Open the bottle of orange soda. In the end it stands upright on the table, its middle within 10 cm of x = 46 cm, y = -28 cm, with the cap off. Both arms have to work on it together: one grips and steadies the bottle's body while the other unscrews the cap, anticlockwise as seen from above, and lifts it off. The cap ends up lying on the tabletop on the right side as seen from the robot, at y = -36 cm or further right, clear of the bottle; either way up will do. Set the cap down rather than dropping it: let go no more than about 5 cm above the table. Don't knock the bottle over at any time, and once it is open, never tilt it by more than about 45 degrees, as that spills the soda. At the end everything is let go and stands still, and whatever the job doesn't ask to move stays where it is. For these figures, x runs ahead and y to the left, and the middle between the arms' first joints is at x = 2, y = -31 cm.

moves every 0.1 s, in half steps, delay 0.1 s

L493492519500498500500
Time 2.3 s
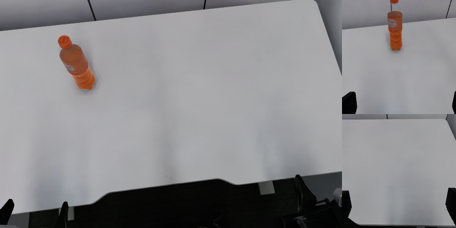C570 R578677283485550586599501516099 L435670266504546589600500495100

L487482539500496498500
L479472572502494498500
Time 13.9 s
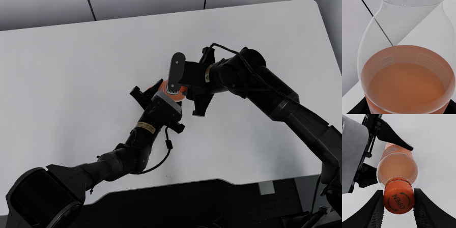C570 R508678333463589528506472596030 L499703343538531587574546451060

R501488496549390464490 L500496502
R503482496542406469490 L500496502
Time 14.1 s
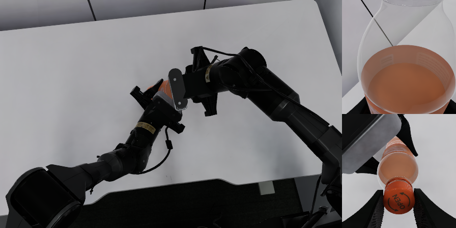C570 R508678333464589528469460586030 L500703343539530587574546451060

R505478495526444483490 L500496502
R507472493513472494490
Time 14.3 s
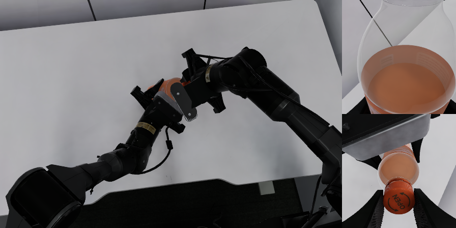C570 R508678333464589528445455571030 L500702343539530587574547451060

R505474493506492499490 L496500501
R503478494 L494504501
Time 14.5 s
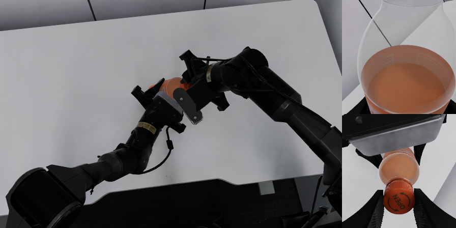C570 R509677333464589528439454565030 L500702343539529587574547451060

R501482496 L494504501
R501484496 L496504501
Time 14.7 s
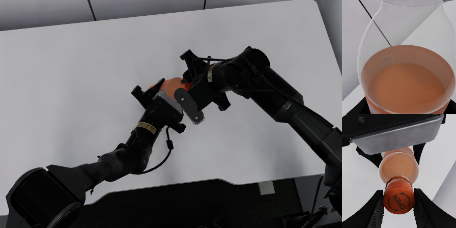C570 R509677333464589529439454564030 L500702343539529587574547451060

R501486496 L496504501
R501486496 L496504501
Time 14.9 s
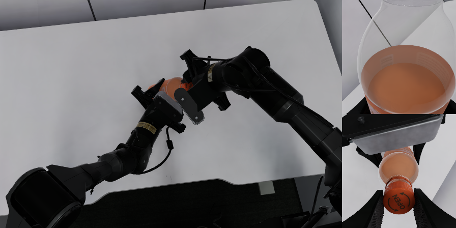C570 R509676333464589529439454564030 L500702343539529587574547451060

R500488498 L496504501
R500492498 L496504501
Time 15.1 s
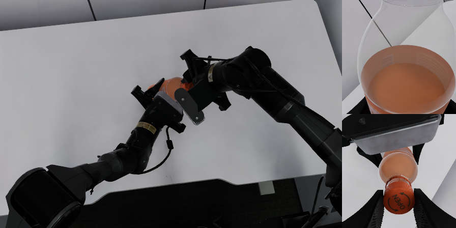C570 R509675332463588529439454564030 L500702343539529587574547451060

L498504500
hold
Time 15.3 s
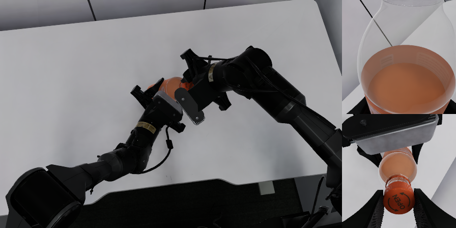C570 R509675332463588529439453564030 L500702343539529587574547451060

hold
hold
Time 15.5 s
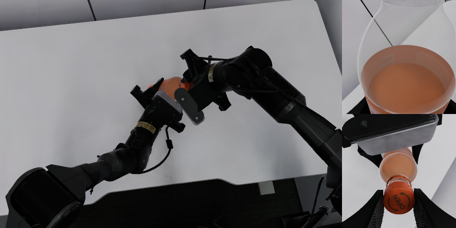C570 R509675332463588529439453565030 L500702343539529587574547452060

R520494499 L496502503497500496490
R541486495498500500490 L491502509493498491490
R570504489489504489490 L484502516488496482490
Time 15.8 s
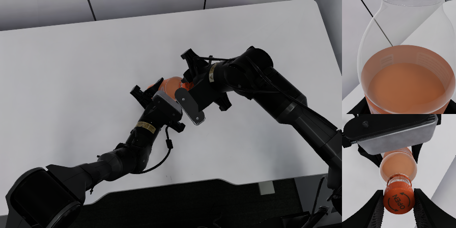C570 R510673332463588529440453564030 L499702343539529587575546452060

R592528488481508479490 L481500522485496478490
R597572482470512470490 L479496525484494472490
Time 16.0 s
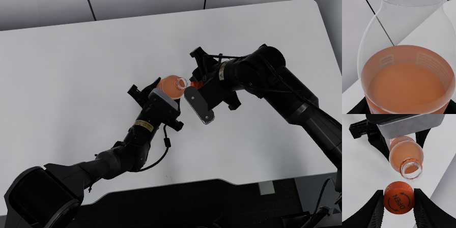C570 R515672331465589528440455566030 L498703344538531587578540451060

R597606482464514463490 L478494527482494469490
R585630485464514463490 L476494529480494467490
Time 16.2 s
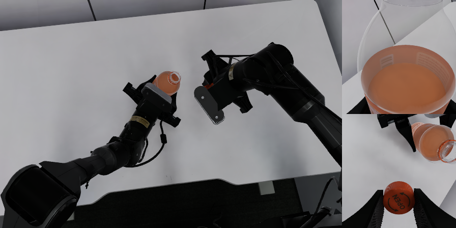C570 R523677330473594522439465572030 L495704347538533587582532452060

R572648487466514463490 L478498529480494467490
R558656489472514470490 L480502528482494469490
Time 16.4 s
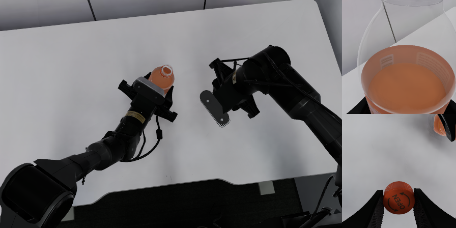C570 R529687328483598514439478576030 L492704349539534586585522453060

R547656494477512475490 L481506526484494472490
R534656498484510482490 L485514520485496478490
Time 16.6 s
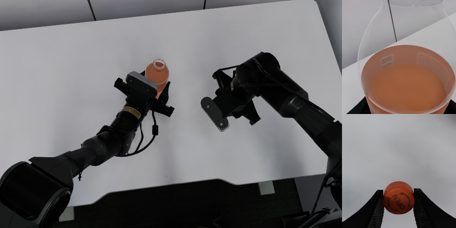C570 R534699327492599506440490580030 L490703352539535585588512454060

R528656500488508486490 L490522515486498482490
R522644501491504491490 L497528508489500491490
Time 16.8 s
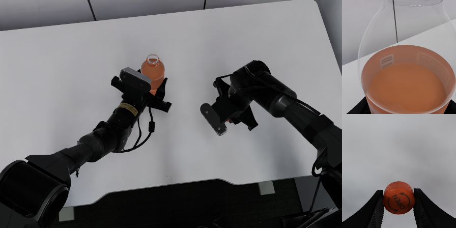C570 R536711326497600502442497582030 L488704354540535585590505456060

R518632500495502493490 L501528504493500495490
R512608500 L504524503
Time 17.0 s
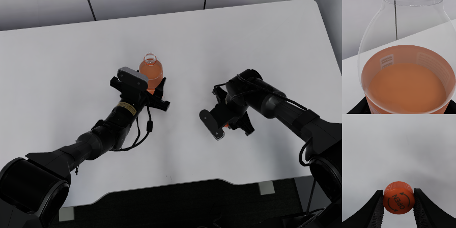C570 R538723326500600500443500582030 L488706354541536584590502456060

R510592499 L504520503
R510568499 L504514503
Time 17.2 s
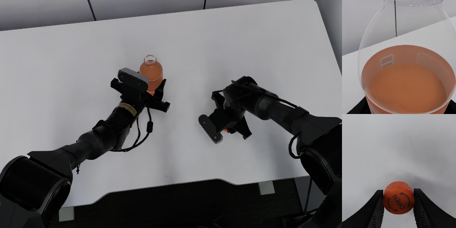C570 R538731326501600499443501582030 L488708354540538583590501456060

R510552499 L502508502
R510536497 L504504503
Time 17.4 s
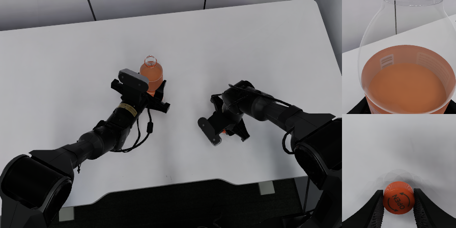C570 R538735327500600500443500582030 L488709354540538583590501456060

R511526495 L502504502
R511520495498502500525 L502504502502500498540
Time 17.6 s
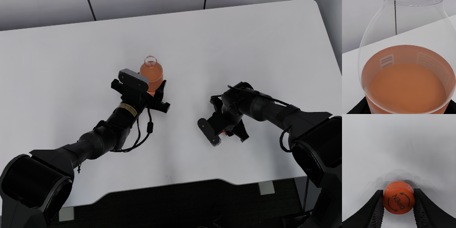C570 R538737327500600500443500582030 L488709354540538583590501456060

R511516493496502499525 L502502502502500498540
R511514493496502497517 L502506500500500498533
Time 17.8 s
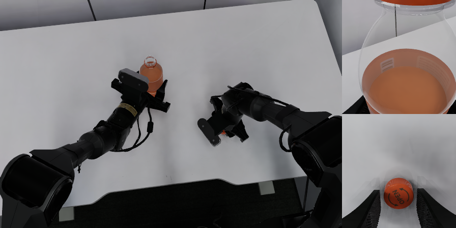C570 R538737327500600501443500582044 L488707355541535584590501456076

R511514491 L499528492492502503512
R511514491 L497538490487502504500
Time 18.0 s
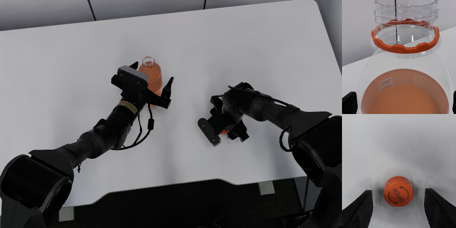C570 R538737327500600500443500582053 L489704356541531586590501456098

R509512493 L497536490489500505500
R506508497 L495534491489500505500
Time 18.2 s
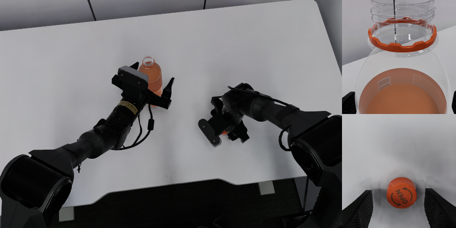C570 R539738326501600499444501583053 L489704356542532585590501456099

R502504500 L495528493492500503500
L497520496494500503500
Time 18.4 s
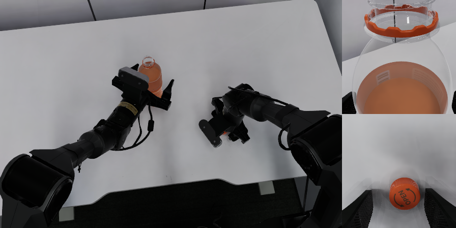C570 R539739326501600499444502583053 L489706355542534584590500456099

L499510496
hold
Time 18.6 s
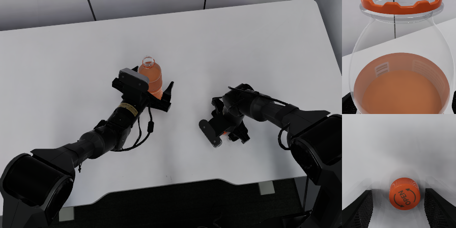C570 R539739326501600499444502583053 L489708354541536584590500456099

hold
hold
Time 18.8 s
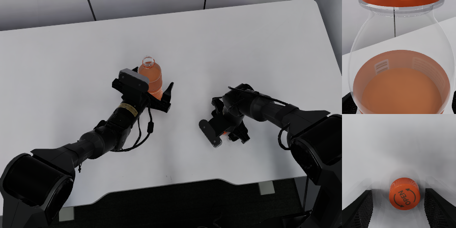C570 R539739326501600499444502583053 L489708354541536584590500456099

hold
R500478500 L490490483
R500456500 L483484463
R500416500 L466466433
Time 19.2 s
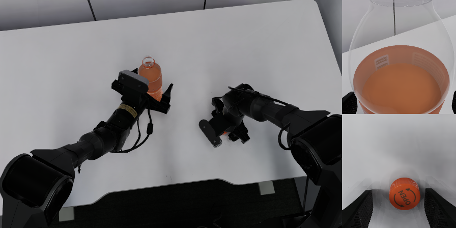C570 R539738326501600499444502583053 L488709352541538583590500455099

R498382502 L457448414506500497500
R496382503 L458442418508500497500
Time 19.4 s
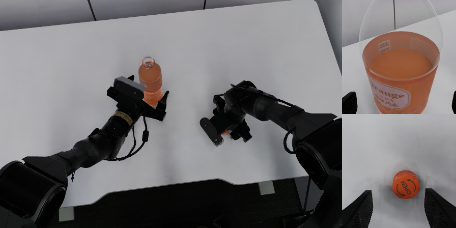C570 R540732326501600499444502583053 L484708346541539582590500455099

R496396501 L464446433508500497500
R498436498 L481460463506500497500
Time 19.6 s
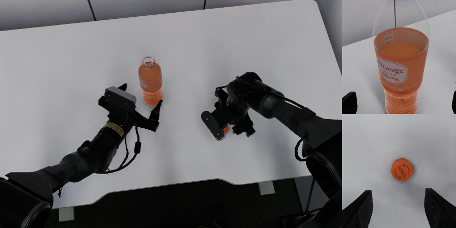C570 R540723327501600500445501583053 L481705339541539583590500455099

R498464498 L494472485506500497500
R496482497 L500482498506500497500
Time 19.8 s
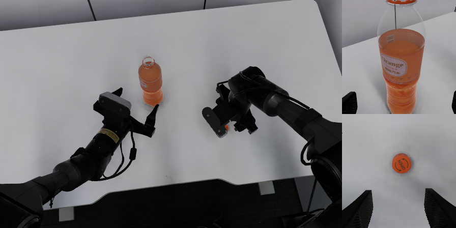C570 R540719327502600499445502583053 L479702336541538583590500456099

R494486499 L502484500
R494486501 L502484500504500497500
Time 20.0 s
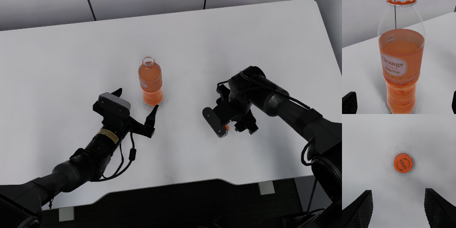C570 R540719327502600499445502583053 L479702335541538583590500456099

R494486501 L502482502
R494488499 L502486502
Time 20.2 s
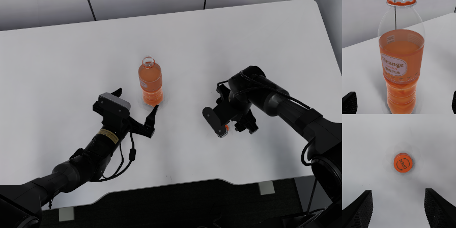C570 R540718327502600499444502583053 L479702335541538583590500456099

R496492499 L502490502
R496496499 L502494500
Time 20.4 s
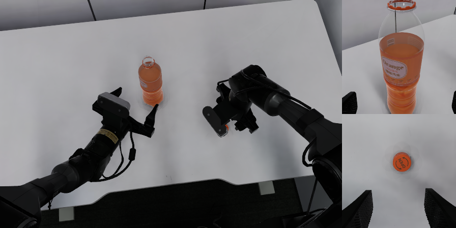C570 R540717327502600499444502583053 L479701335541537583590500456099

L502496500
hold
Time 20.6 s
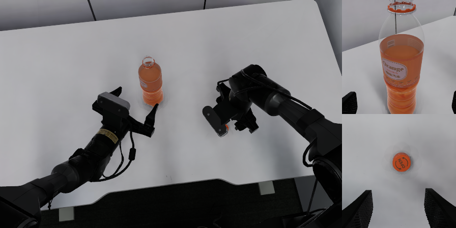C570 R540717327501600499444501583053 L479700335541536584590500456099

hold
hold
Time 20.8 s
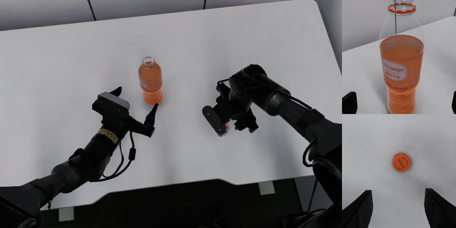C570 R540717327501600499444501583053 L479700335541536584590500456099

hold
hold
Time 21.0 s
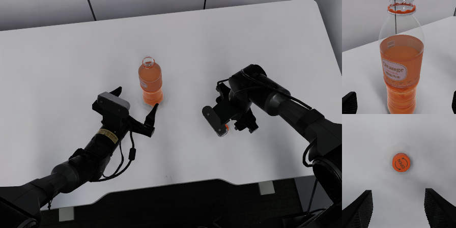C570 R539717327501600499444501583053 L479700335541536584590500456099

hold
hold
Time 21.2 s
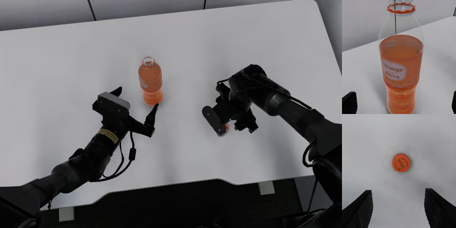C570 R539717327501600499444501583053 L479700335541536584590500455099

hold
hold
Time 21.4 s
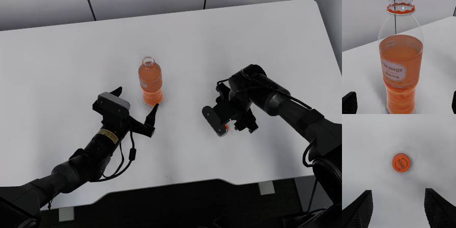C570 R539717327501600499444501583053 L479700335542536584590500455099

hold
hold
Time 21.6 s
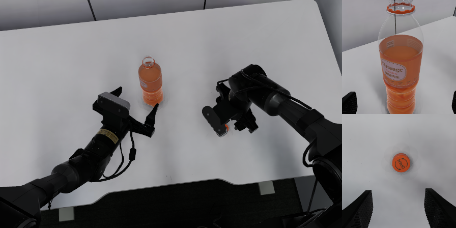C570 R539717327501600499444501583053 L479700335542536584590500455099

hold
hold
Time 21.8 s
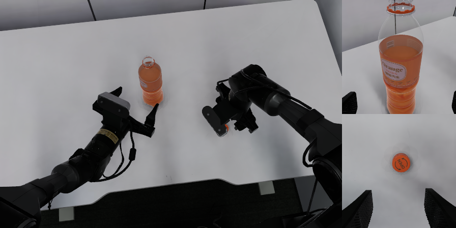C570 R539717327501600499444501583053 L479700335542536584590500455099

done
